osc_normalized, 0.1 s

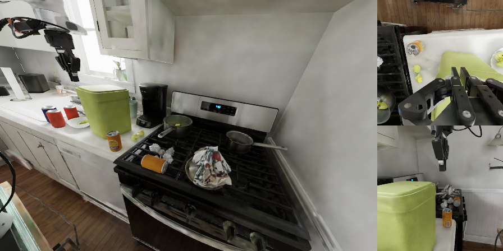R 390 113 352, 1 -4 -100, -7 100 -4, 11. Camera 139 -589 438, 82 37 -44, 46 -88 10

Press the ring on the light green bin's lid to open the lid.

[0.077, 0.083, 0.045, 0.012, -0.036, -0.021, 1.00]
